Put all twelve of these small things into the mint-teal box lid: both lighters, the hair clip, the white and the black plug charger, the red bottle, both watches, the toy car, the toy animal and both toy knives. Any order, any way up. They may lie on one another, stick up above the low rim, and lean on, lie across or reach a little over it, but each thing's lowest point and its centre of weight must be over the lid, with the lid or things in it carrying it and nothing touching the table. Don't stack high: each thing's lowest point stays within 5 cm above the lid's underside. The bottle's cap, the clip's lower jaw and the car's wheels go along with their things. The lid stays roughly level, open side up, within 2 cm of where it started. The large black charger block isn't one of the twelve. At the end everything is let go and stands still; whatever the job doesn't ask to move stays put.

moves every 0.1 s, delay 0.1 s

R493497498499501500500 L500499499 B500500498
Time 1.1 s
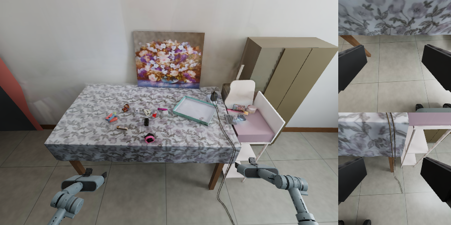C541 R609711374503574567600498498088e610655234 L403714362501573569600500498088e395656221 E500541

R488493495498502500500 L498499498
R472485490496505500500 L498497497
R459480486493508500500 L498495496
R447474483491512502500 L498491496
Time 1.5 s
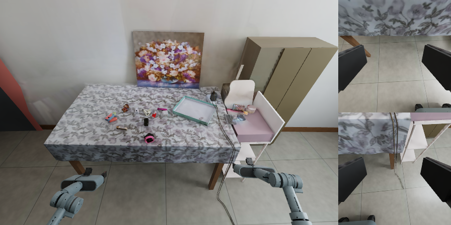C541 R602708370507578562600497492088e601655235 L403713362501573569600500499088e395656221 E500541

R443471482489516502500 L499490494
R440470482487517504500 L499487493
R439469482486518506500 L498485493
R440469483486519507500 L498483492
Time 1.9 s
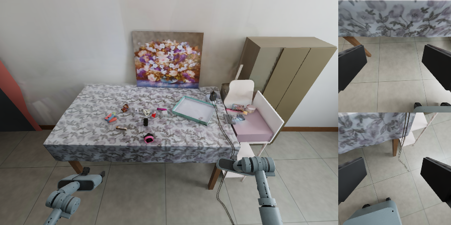C541 R579698361516589542595498468088e577652245 L402707360501573569600500499088e395656219 E500541

R441469482486520507500e462477539 L499482491
R440469482487519508500e472477537 L499483492
R443470484489518509500 L499484493
R443471482490518510500 L498486494
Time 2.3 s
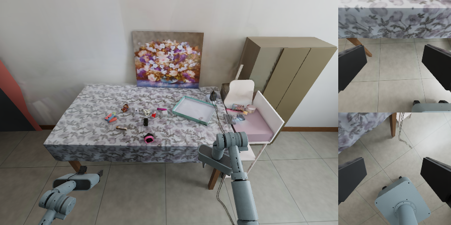C541 R554686352514598517581499441088e560642259 L402700357501573569600500499088e394656217 E500541

R442471481490517510500e477478520 L498488494
R447473483493513508500e487484517 L498491495
R455476486495509506500 L499494496
R469483489497506504500 L499496497
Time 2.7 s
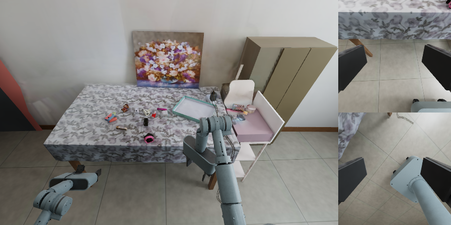C541 R531675344503600502565499424087e550634266 L402695356501573569600500499088e394655216 E500541

R481489494499503502500e502498506 L498497498
R493496498e508502506 L498499498
L499501498
L498502499
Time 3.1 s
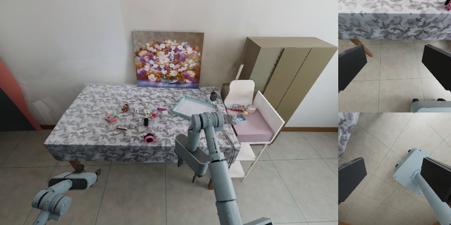C541 R523671341500600499562500421087e548632268 L403694355501573569600500499088e394655216 E500541

L498501499
L498501499
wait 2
B505502503
B509504504
B514505506
B517507506
B518507507
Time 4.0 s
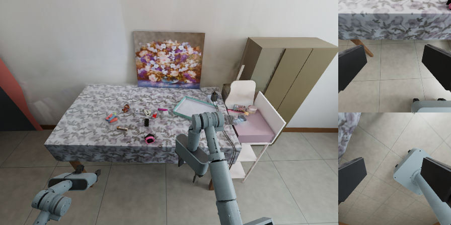C541 R524671343500600500562500422088e549631270 L403693356500573569600500500088e395655216 E500541

B518507507
B518507507
B518507507
B518507507
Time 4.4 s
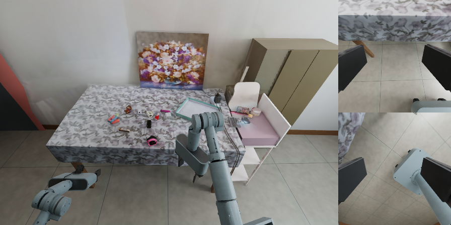C541 R521671341500600500561500421088e546631268 L400693355500573569600500499088e391655216 E500541

B518507507
B519507507
B519508507
B519508506
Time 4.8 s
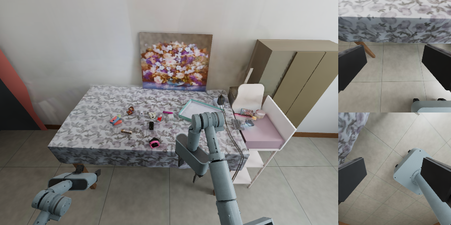C541 R522668343500600500562500421088e547628269 L401690356500573569600500499088e393652216 E500541

B518508506
B518507507
B518507507
B518507507
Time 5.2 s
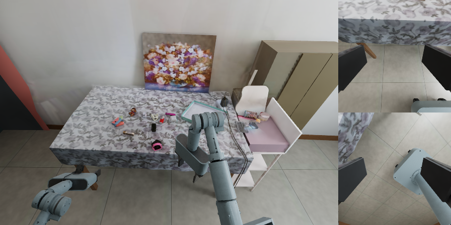C542 R520672340500600500561500421088e545633267 L399694354501573569600500499088e390656214 E500541

B518507507
B518507507
B518507507
B518507507
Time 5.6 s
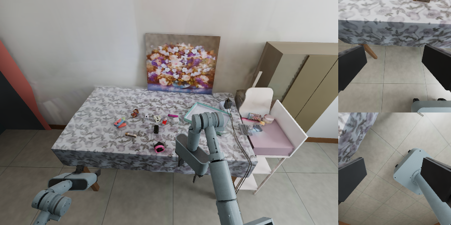C541 R523669342500600500563500422088e550629269 L402691354499573569600500501088e396653214 E500541

B518508507
B518508507
B518508506
B519507507
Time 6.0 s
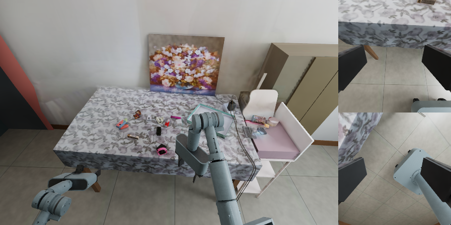C542 R521675344500600500563500423088e548636271 L400698355499573569600500501088e395659215 E500541

B519507507
B519507507
B518507507
B518507507
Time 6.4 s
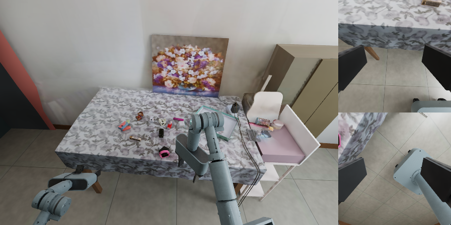C541 R521668342500600500562500421088e546629269 L400691355500573569600500499088e392652216 E500541

B518507507
B518507507
B518507506
B518508507
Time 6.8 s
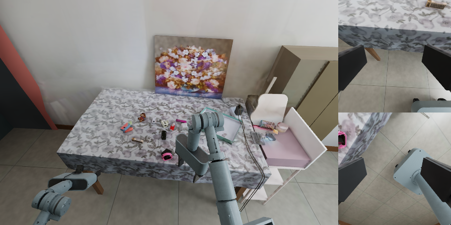C542 R523672339500600500562500422088e548632266 L402694352500573569600500500088e394655213 E500541

B518508507
B518508507
B518507507
B519507507
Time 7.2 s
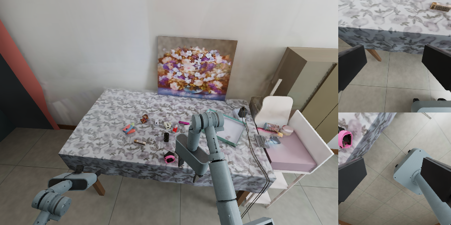C541 R518672343500600500562500422088e544632270 L397694356500573569600500500088e390656216 E500541

B518507507
B519507507
B518507507
B518507507
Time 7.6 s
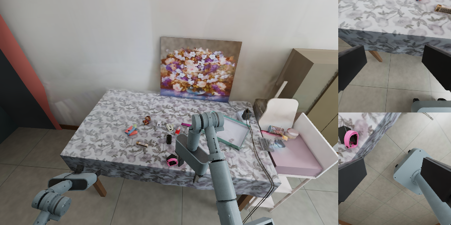C542 R521670340500600500562500421088e547631267 L401693353500573569600500500088e393654214 E500541

B518507506
B518507506
B519507507
B519507507
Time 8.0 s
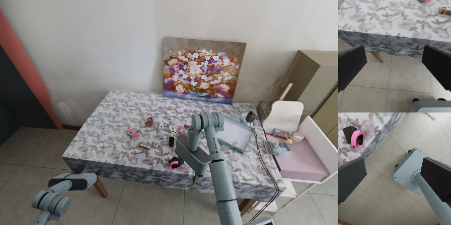C541 R524670342500600500562500421088e549631269 L403693355500573569600500499088e395654216 E500541

B519508507
B518508507
B518508507
B518507507
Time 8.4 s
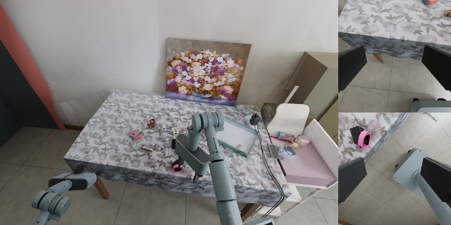C542 R519671338500600500563500422088e546631265 L398693349499573569600500501088e392655209 E500541

B518507507
B518507507
B518507507
B518507507
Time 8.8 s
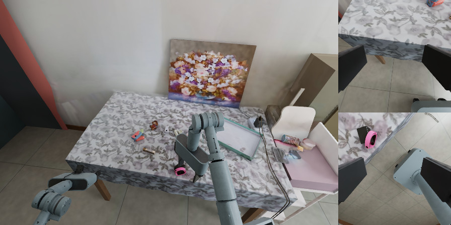C540 R522669345500600500562500422088e547629272 L400691358500573569600500500088e393653218 E500541

B518507507
B518507506
B519507506
B519507507
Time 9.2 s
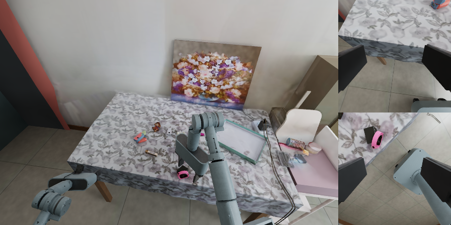C542 R521670340500600500560500420088e545631266 L400692355501573569600500498088e389654216 E500541

B519507507
B518507507
B518508507
B518507507
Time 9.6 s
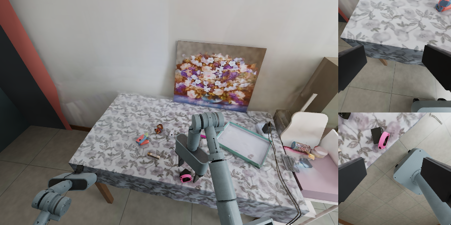C541 R525673342500600500563500422088e551634269 L404696353499573569600500501088e398657214 E500541

B518507507
B519507507
B518507507
B518508507
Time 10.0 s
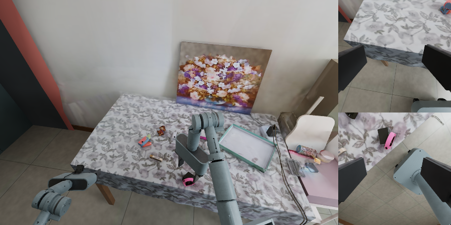C542 R520671341500600500562500422088e545632268 L398693353500573569600500500088e391655214 E500541

B518508506
B518507506
B519507507
B519507507
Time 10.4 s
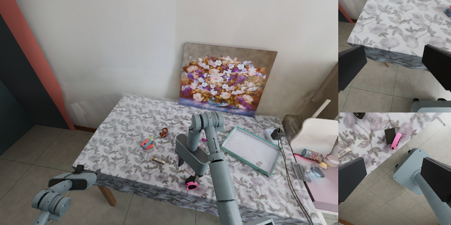C541 R526670344500600500562500421088e551631271 L405693358500573569600500499088e397654219 E500541

B519507507
B518507507
B518507507
B518507507
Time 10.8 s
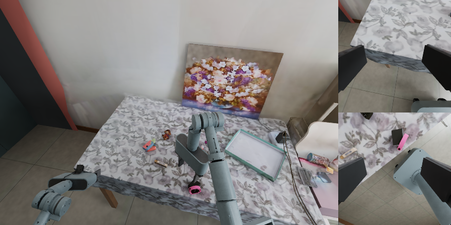C541 R522668343500600500561500421088e547628269 L401690356500573569600500499088e393652217 E500541

B518507507
B518507507
B518507507
B518507507
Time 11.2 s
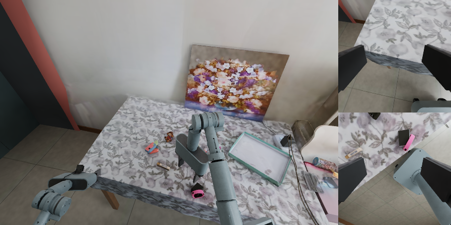C541 R518670343500600500561500421088e543630270 L398692357501573569600500499088e389654218 E500541

B519507507
B519507506
B519508506
B519508507
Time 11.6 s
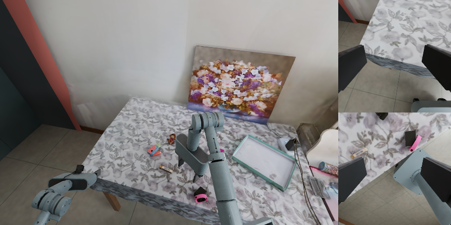C541 R519670341500600500562500421088e544631268 L398692355500573569600500499088e390654215 E500541

B518508507
B518507507
B518507507
B518507507
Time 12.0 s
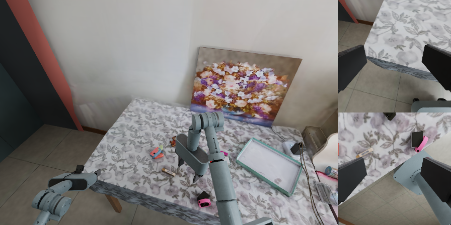C541 R521667343500600500562500421088e546628270 L400690357500573569600500499088e391651218 E500541

B518507507
B518507507
B518507507
B518507506
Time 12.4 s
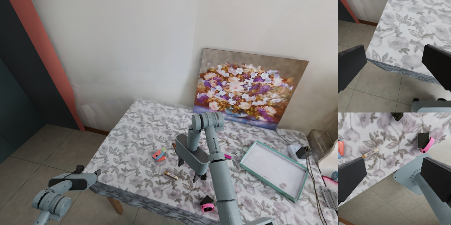C541 R518669346500600500562500422088e543629273 L397691359500573569600500500088e389653219 E500541

B519507506
B519507507
B519507507
B519507507
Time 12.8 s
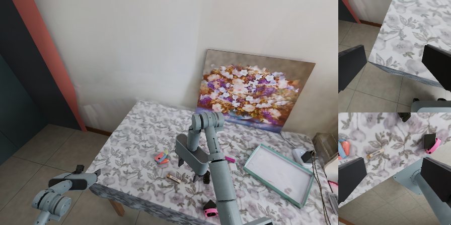C541 R520669342500600500562500421088e545630268 L399692355500573569600500499088e391653216 E500541

B518507507
B518507507
B518507507
B518507507
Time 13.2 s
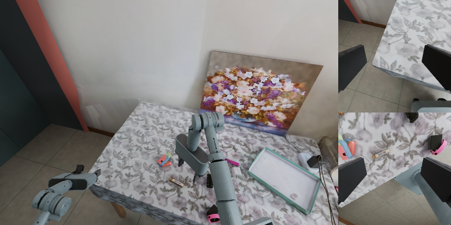C542 R520672341500600500562500421088e545632268 L399694355500573569600500499088e390655215 E500541

B518507507
B518507507
B518507507
B519507506
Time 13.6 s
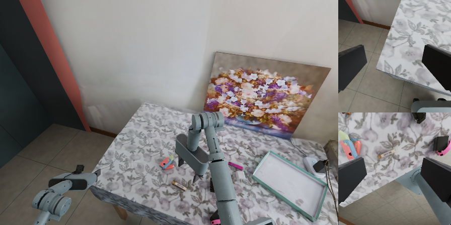C542 R522673340500600500562500422088e548634267 L401696353500573569600500500088e394657214 E500541

B519507506
B519507507
B519507507
B518507507
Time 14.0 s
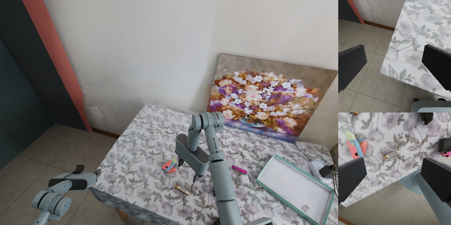C541 R523671343500600500562500421088e548631270 L402693356500573569600500499088e394655217 E500541

B518507507
B518507507
B518507507
B518507507
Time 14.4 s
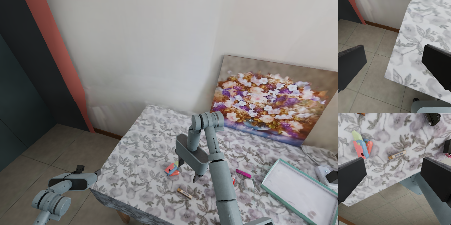C541 R521668343500600500562500421088e546629270 L400691356500573569600500499088e392652217 E500541

B518507507
B519507507
B519507507
B519507507
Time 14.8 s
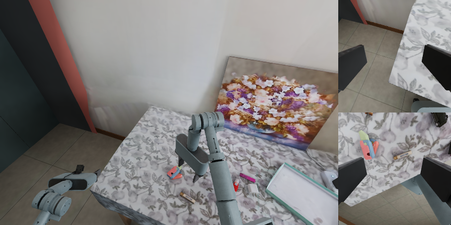C542 R521672343500600500562500422088e547633270 L400694355500573569600500500088e393656216 E500541

B519507507
B518507507
B513506505
B509504503
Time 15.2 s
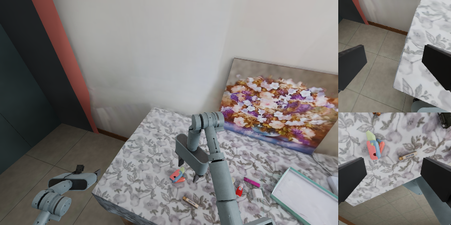C542 R526667342500600500562500422088e552628268 L405690354500573569600500500088e398651214 E500541

B505502501
hold
hold
hold
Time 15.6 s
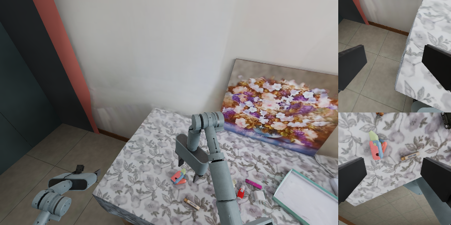C542 R521670342500600500562500421088e546631268 L400693355500573569600500499088e392654215 E497543

E260553
E260553
E302521
E371501
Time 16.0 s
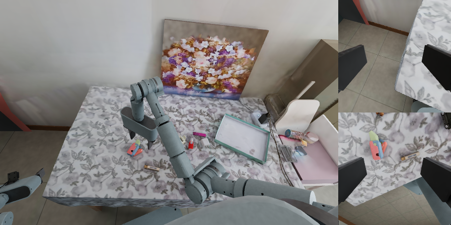C551 R480667340500600500587500450088e531627282 L363689307474573564593500537088e408651175 E474552

E443500
E488500
hold
hold
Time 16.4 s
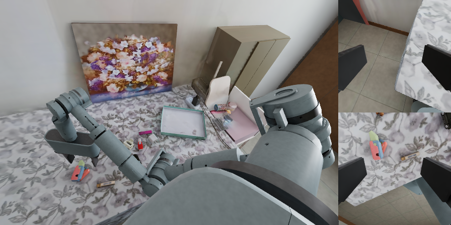C547 R437667320500600500600500492088e508628289 L345690240450573547568500573088e442651139 E452552

R497505500
R495511500
R489525501500500500491e504505516
R483536502499500500491e505506522
R480546505500499499488
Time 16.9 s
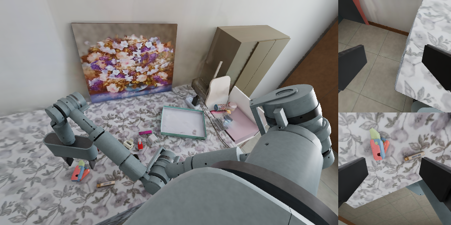C547 R433675319500600499600500492082e508629292 L345690240450573547568500573088e442651139 E452552

R476551505500499500490
R479548502500499500495e496496517
R482541502e494494520
R488528504
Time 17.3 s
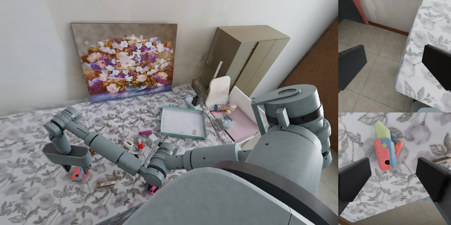C547 R424695320500600499600500494072e507628298 L345690240450573547568500573088e442651139 E452552

R493516502
R497507501
hold
hold
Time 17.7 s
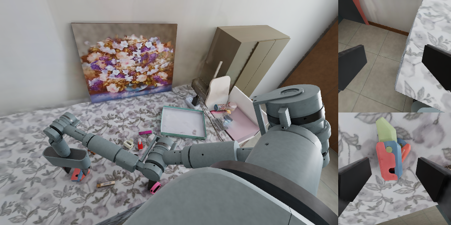C547 R421701322500600500600499494072e506626301 L345690240450573547568500573088e442651139 E452552

hold
R497505499500498500500
R496510498500496500500
R497512499500495500500
R498513499500495500500
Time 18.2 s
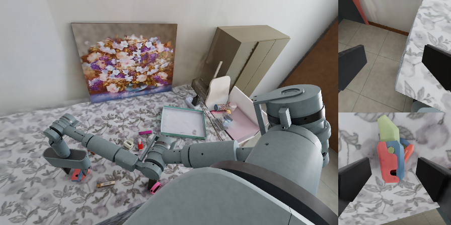C547 R420704322500600500600500497072e505626302 L345690240450573547568500573088e442651139 E452552

R499513500e499499509
R500512500e500499510
R501507502500500499460
R501502501500500499460
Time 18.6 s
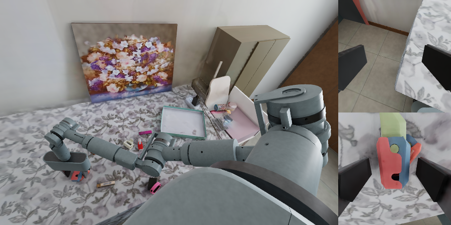C547 R420709321500600499600500501064e505625304 L345690240450573547568500573088e442651139 E452552

R499500500500500500460
R500501500500500500460
R500500500500500500460
R500500500500500500460
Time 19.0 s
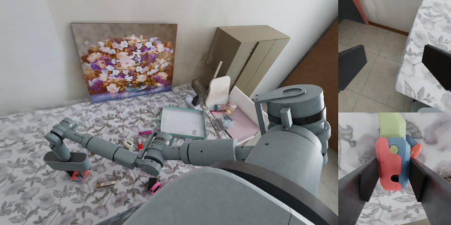C547 R420709321501600499600499501043e505625304 L345690240450573547568500573088e442651139 E452552

R500494500500500500506
R500487500
R504478504
R509472509
